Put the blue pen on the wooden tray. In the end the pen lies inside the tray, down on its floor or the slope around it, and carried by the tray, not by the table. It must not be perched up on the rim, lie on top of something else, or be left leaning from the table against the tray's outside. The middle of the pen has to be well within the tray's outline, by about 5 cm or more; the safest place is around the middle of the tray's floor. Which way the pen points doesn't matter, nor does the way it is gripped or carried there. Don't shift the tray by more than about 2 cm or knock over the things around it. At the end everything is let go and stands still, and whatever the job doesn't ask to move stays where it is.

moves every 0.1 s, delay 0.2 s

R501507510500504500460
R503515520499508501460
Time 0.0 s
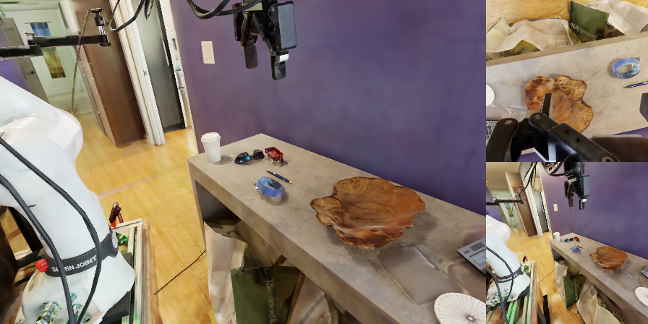C526 R506520370504599513457490590087e386458343

R505523531499513501460
R507528540499516501470
R508529541500517501479
R508529541500518501489
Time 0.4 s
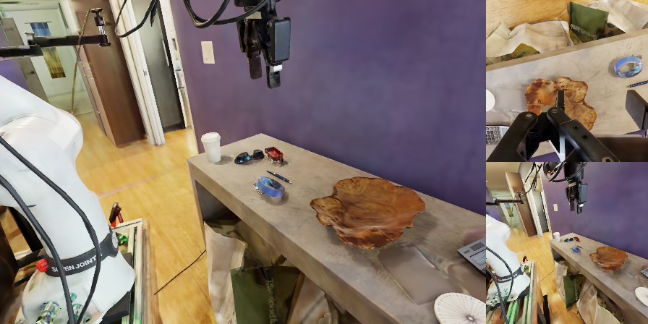C526 R506524374503599511464491593060e387458344

R508529541501518500500
R508529541501519500500
R506522532501515500500
R506522532501515500500
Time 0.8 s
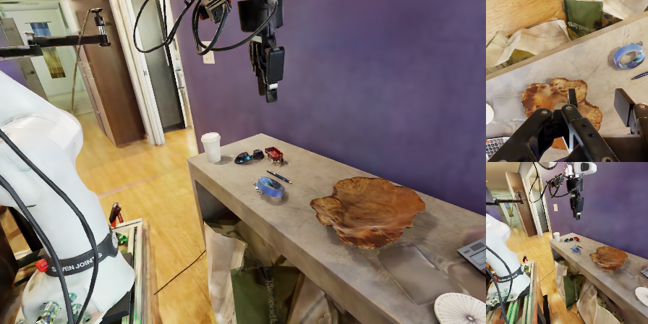C526 R508532386503600509479492597043e391456347

R507523534501516500500
R508526539501518501500
R506522533501515501500
R507524534501515501500
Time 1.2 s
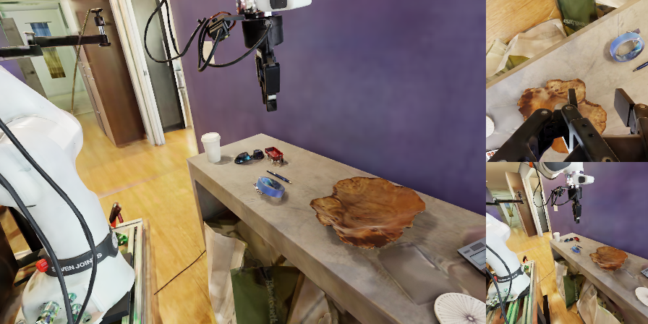C526 R510539395504600508493493599043e395455350

R508524535501516501500
R508526539501518501500
R507521533501515500500
R508522535501515501500
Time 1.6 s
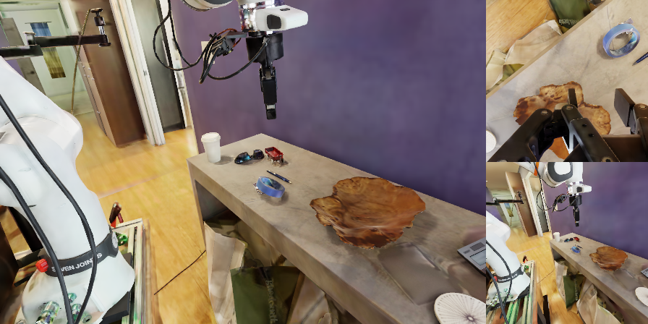C526 R511547405504600506507494600043e400455354

R509522537501516501500
R510524541501518501500
R510519534501514501500
R511520535500514501500
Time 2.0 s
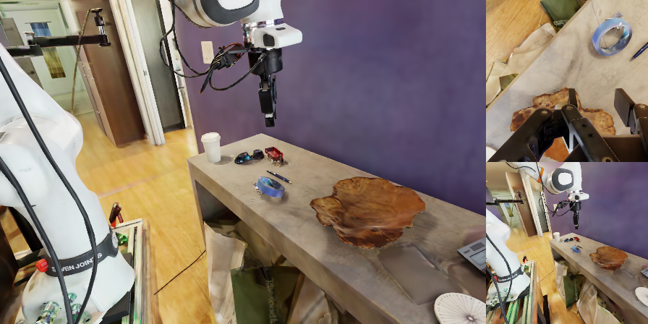C526 R512554414504600505521494598043e407454357

R513521537500515501500
R514524541499517500500
R513520534499514500500
R512522535499514500500
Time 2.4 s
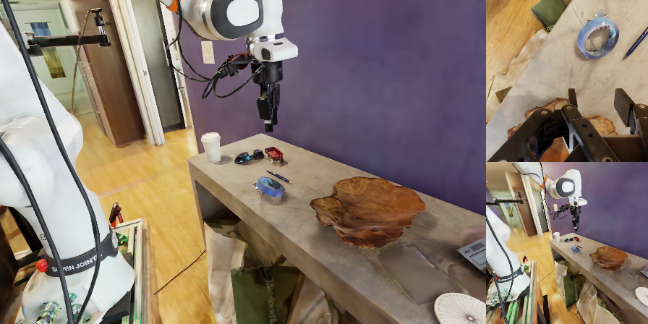C526 R513561424503600505535495594043e414455361

R513522537499515501500
R513525541499517501500
R512520535499514500500
R512523537499514500500
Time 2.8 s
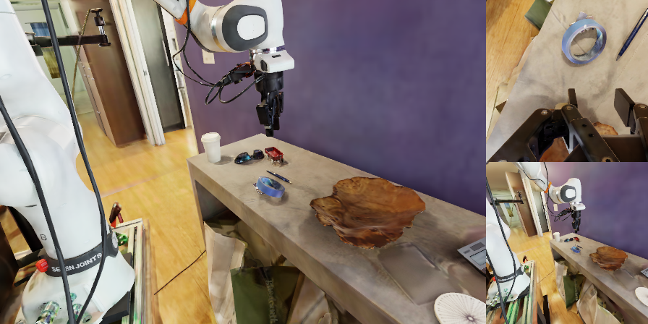C526 R514568433502600503547496588043e423456365

R513524537499515500500
R513527541499517501500
R512522535500514500500
R512526535500514500500
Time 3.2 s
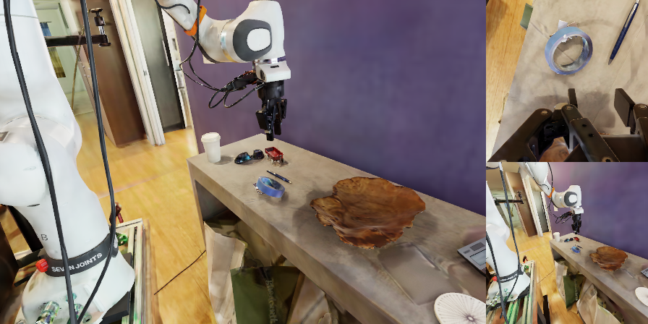C526 R516575442501600501559498581043e432459370

R512528535500516500500
R512532537499517501500
R511526531500514500500
R513530530500512500500
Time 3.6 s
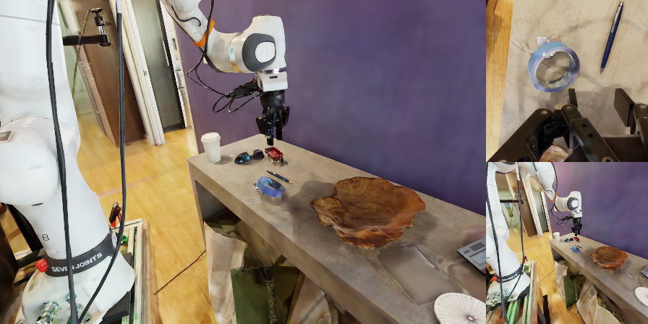C526 R517583451500600500570500572043e440463375

R514533528500512500500
R513538530499512500500
R512531525499510499500
R511533523500506499500
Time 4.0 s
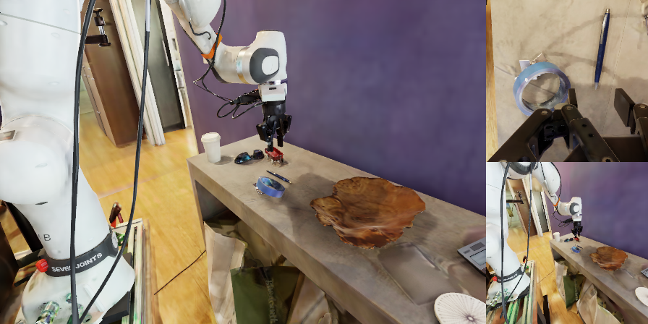C526 R518592458498600500578502563043e447469381

R511532519500504498500
R511530516500503498500
R511528514500502498500
R510521512
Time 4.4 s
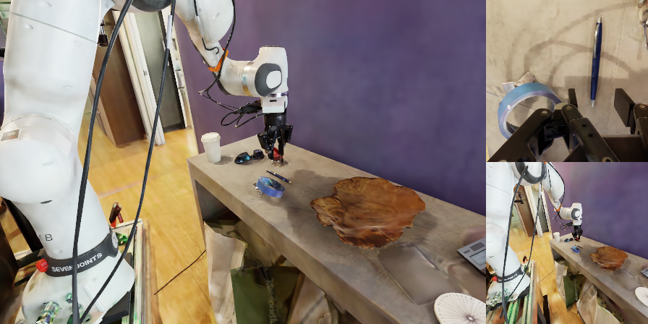C526 R519602463497600499581503559043e453475386

R509517510
R509513508
R508511507
R508510506
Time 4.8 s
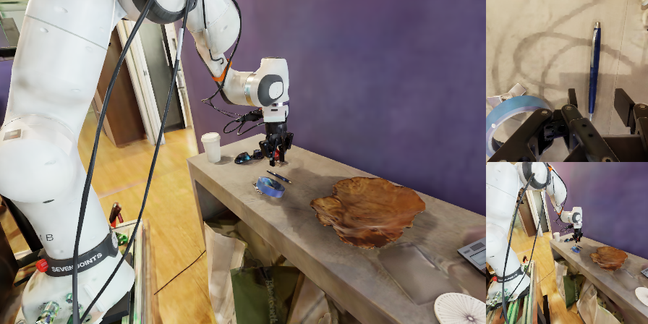C526 R520609465497600499581503559043e456479389

R507510505
R507510505
R507510505
R507507505
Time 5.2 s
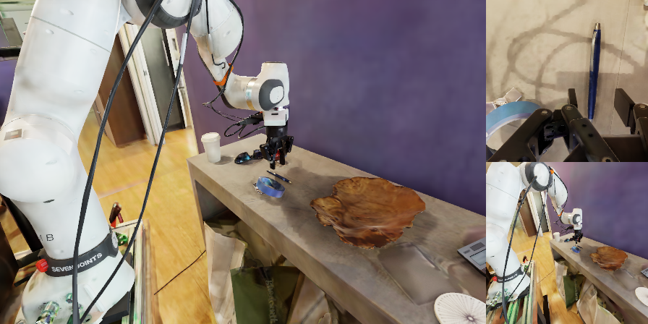C526 R520613466497600499581503559043e458481390

R507504505
R507502505
R507500504
R505500504
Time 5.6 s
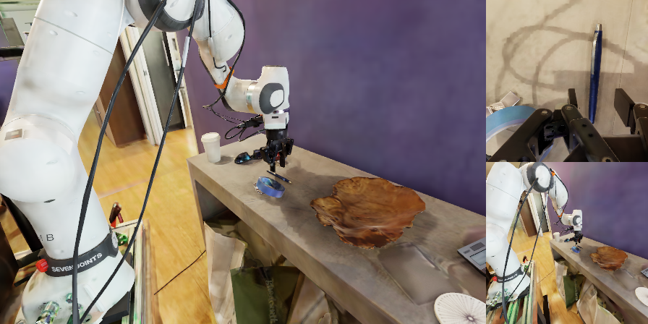C526 R520615466497600499581503558043e458482391

R503500502
R502500501
hold
hold
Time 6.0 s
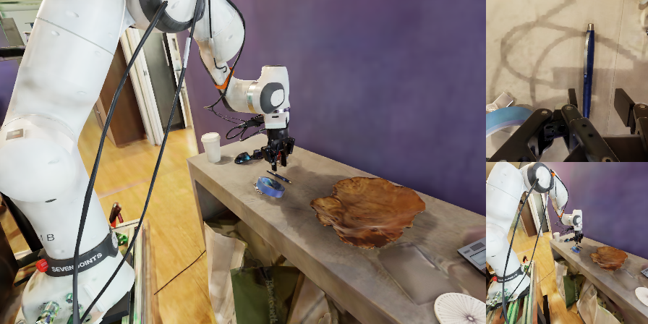C526 R522615467499600499582501558043e458483392

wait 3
R500503499
R500506498500501500500
R500507497
R500508497
R500509497
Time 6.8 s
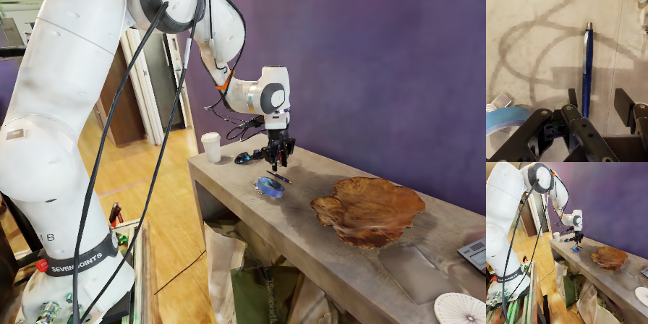C526 R522616467499600499582501557043e459483392

R499507498500501500500
R499508498
R499508498
R499507499
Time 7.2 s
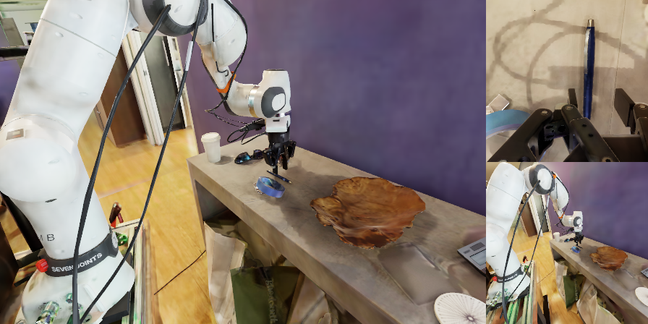C526 R522618466499600499583501556043e460484392

R499508499
R499509499
R499508499
R499508500
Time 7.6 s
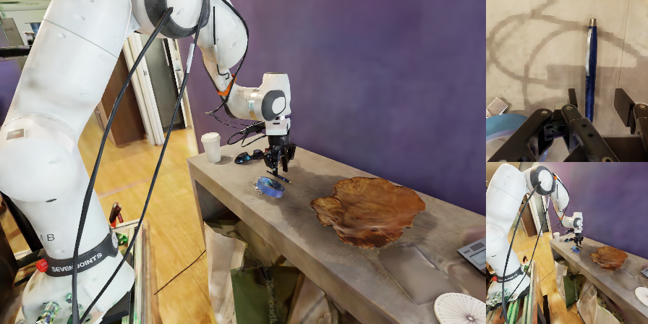C526 R522620466499600499583501556043e460485393

R500508500
R500507500
R500508500
R500508500
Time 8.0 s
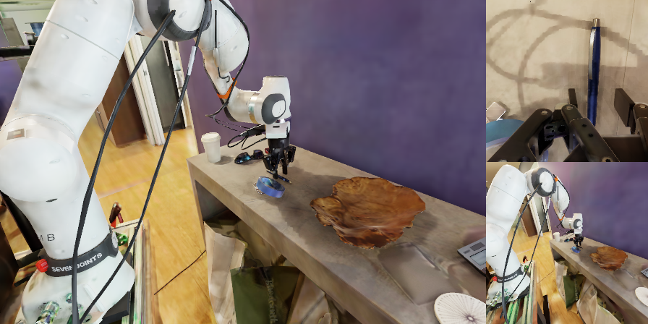C526 R522623466499600499583501556043e461486394

R501507501
R501508501
R501509501
R500510501
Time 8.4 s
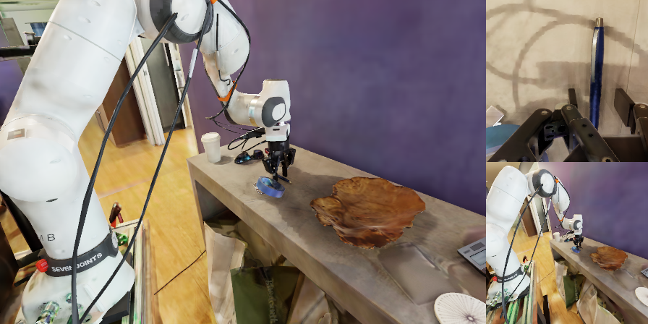C526 R522625466499600499583501556044e461487394

R500500500
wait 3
R500499500500500500460
R500498500500500500460
R499498499500500500460
R499499499500500500470
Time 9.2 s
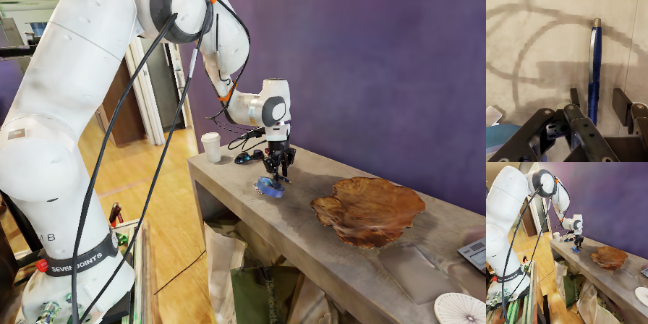C526 R522624466499600500583501556035e461487394

R499500498500500500480
R498500498500500500489
R498500499500500500490
R498500499500500501490
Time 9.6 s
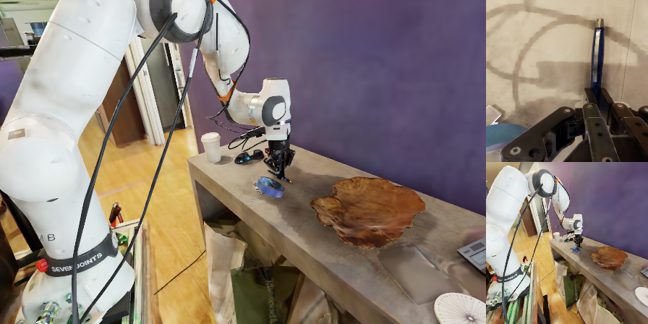C526 R522624466500600500583501556010e461487394

R498495498
R498490499
R498479498
R498468498
R499454496500498501490
R498444494499496501490
R501442487499488502490
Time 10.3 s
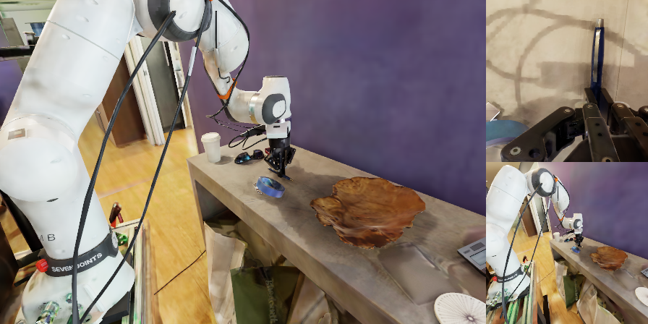C526 R524621467501600500583499556011e460486394

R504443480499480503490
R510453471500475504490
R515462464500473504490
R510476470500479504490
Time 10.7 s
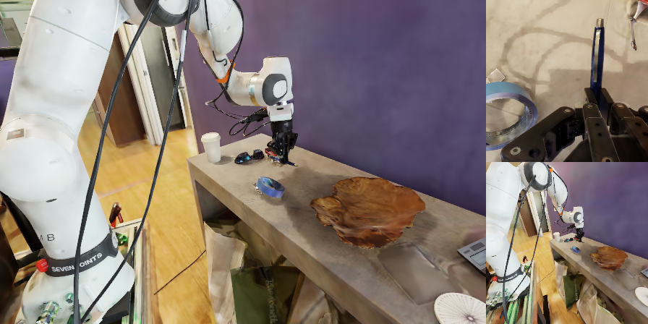C526 R527607465503600499576499565010e457480390

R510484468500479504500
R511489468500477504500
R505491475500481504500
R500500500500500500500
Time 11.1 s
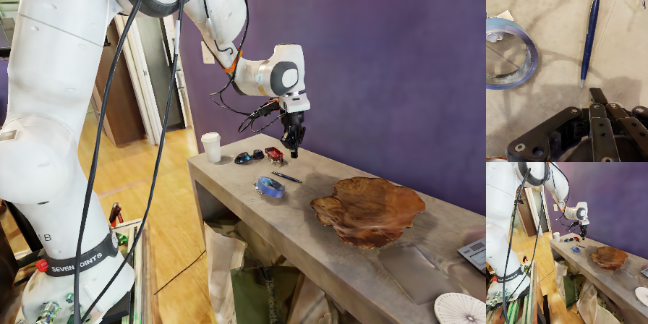C526 R534600456503600499560499580000e457477384

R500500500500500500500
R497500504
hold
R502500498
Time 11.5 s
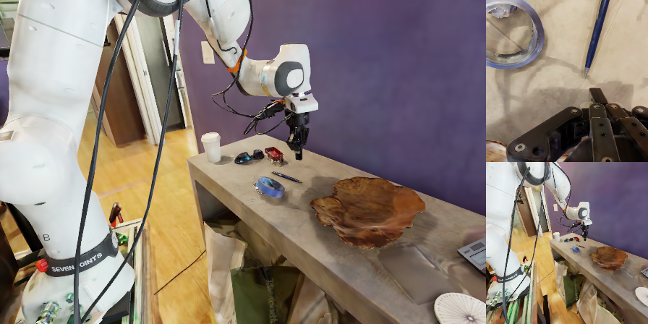C526 R536600453502600499555500583000e458477383

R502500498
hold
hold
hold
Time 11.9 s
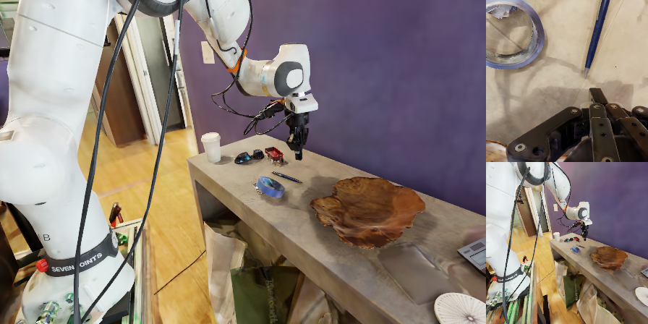C526 R537600453502600498555500583000e458477383

R495501507500501500540
R489502514500504501540
R482510524501509501540
R477517530501512502531
R481517526501511502522
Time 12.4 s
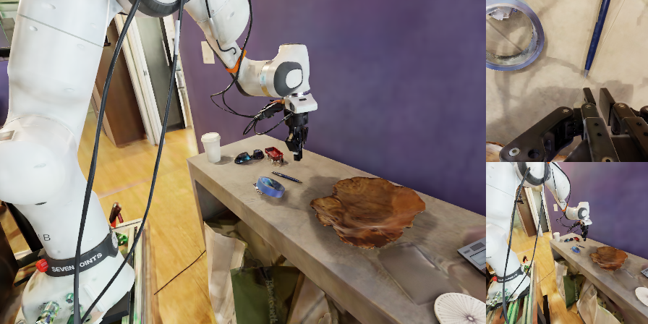C526 R536601454502600498555500583017e457477384

R487522520501511502513
R494522514501511502500
R498522510501511501500
R499520510501510501500
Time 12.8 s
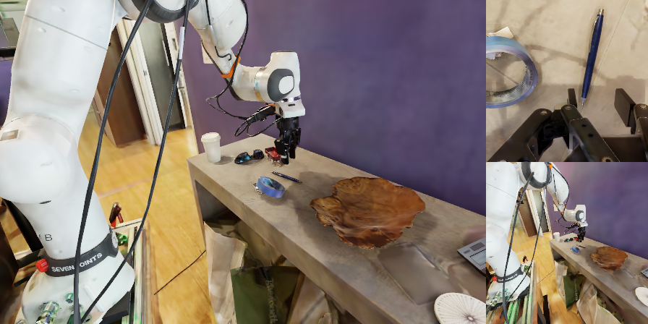C526 R529606461501600499562501579044e458479387

R499515509501509501500
R499512509500507501500
R499510508500506501500
R500509507500505501500
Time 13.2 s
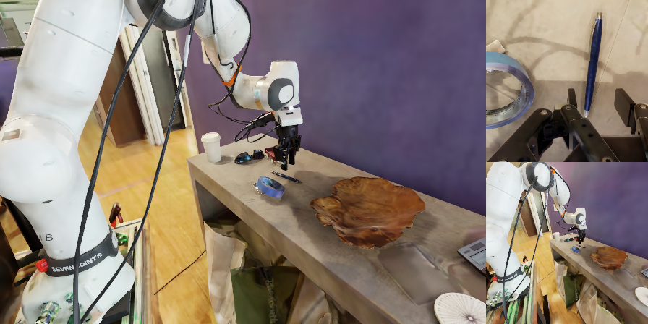C526 R529612462500600499567501575044e460482389

R500509507501504501500
R500510506501504500500
R500509506501504500500
R500506505500504500500
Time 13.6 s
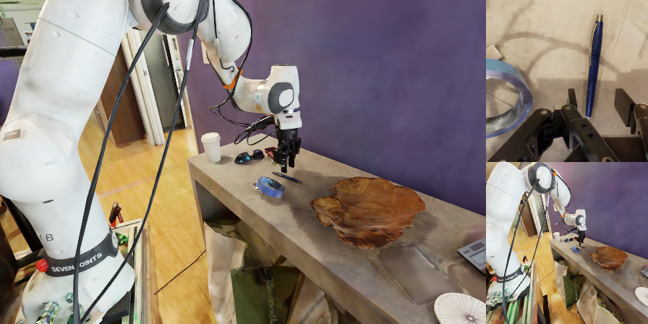C526 R529615462500600499568501574044e461484390

R500503505500504501500
R500501505500504500500
R500500505500504500500
R500500505500503500500
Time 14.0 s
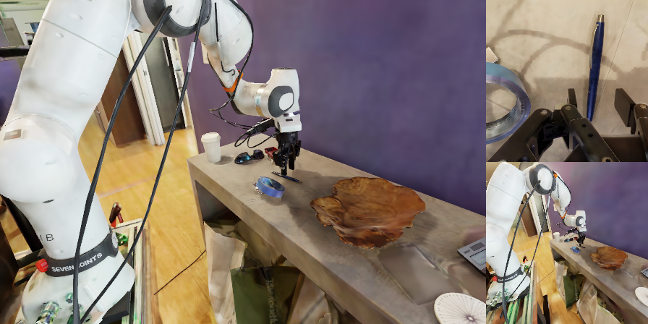C526 R529617463500600499568501573044e461485391

R500499505500503500500
R500500504
R500500503
hold
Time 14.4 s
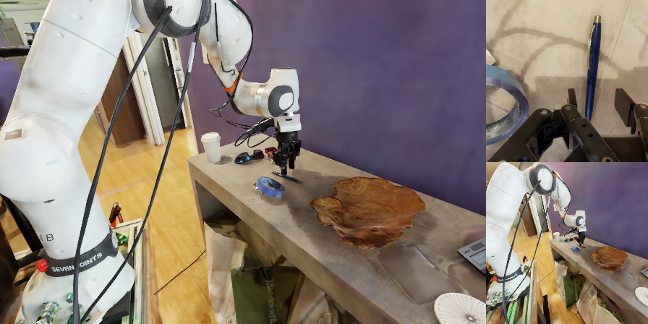C526 R529617463500600499569501572044e461485391

hold
hold
hold
hold
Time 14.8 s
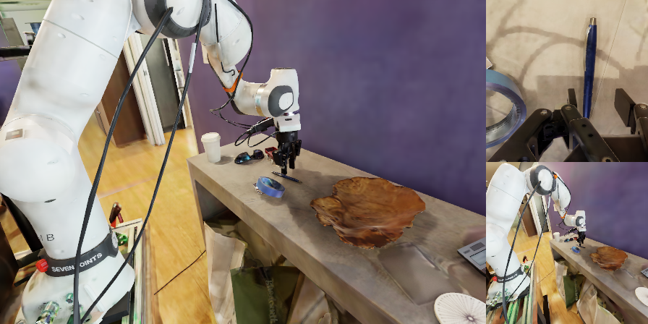C526 R529617464500600499570500571044e461485392

hold
R498502499500500501500
R497505499
R498506499
R498508499500501501500
R498509499
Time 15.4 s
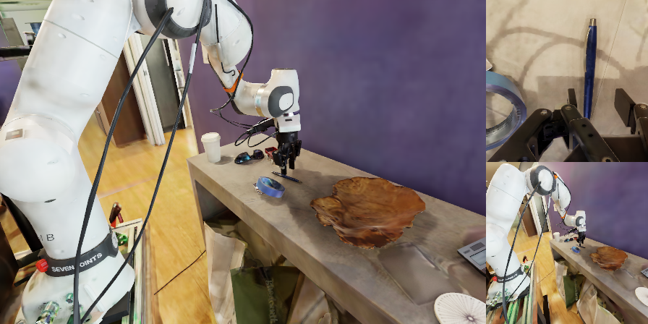C526 R529617464499600499571501571044e461485392

R499508500
R500508501
R501509502501501500500
R502508502
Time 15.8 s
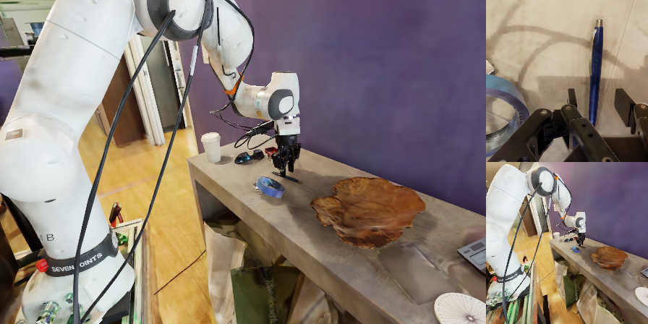C526 R528620463498600499571502570044e462486392

R502509502
R502509503
R502508503
R502509503
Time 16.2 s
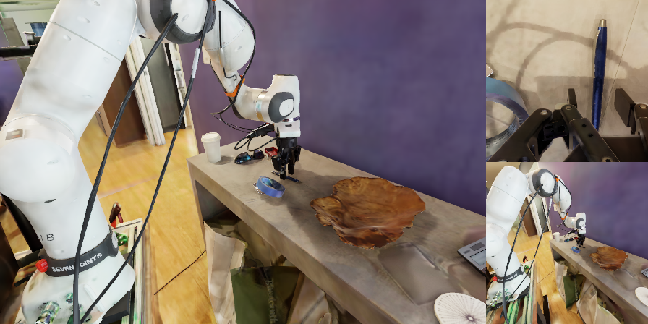C526 R527622463497600498571503570044e463488393

R503509503
R503508503
R503509503
R503509503
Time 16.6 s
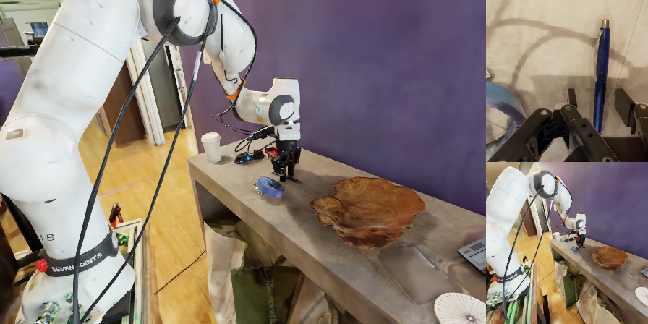C526 R527624463497600498571503570044e463489393

R502510503
R502510503
R500500500500500500500
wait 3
R500499500500500500460
R500498500500500500460
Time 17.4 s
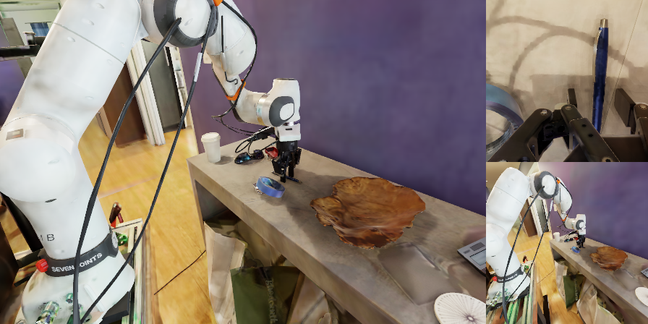C526 R528625463497600499571503570044e463489394

R499499499500500500460
R498499499500500500469
R498500498500500500479
R498500498500500500489
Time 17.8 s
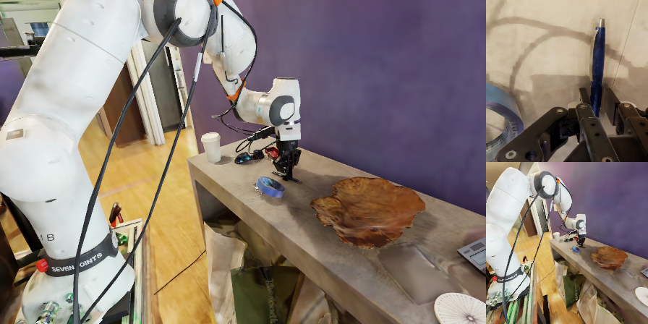C526 R528624464498600499571503570016e463489394

R498500498500500500490
R498500498500500500490
R498500498
R498500498
R498500498
R498500498
R498500498
R498500498
R498500498
R498500498
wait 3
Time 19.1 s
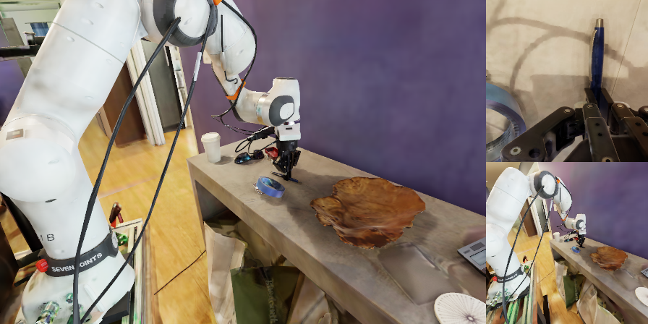C526 R528624463497600499571503570010e463489394

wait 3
R501495501
R501490501
R501479501
R502468501
R503454499500497500490
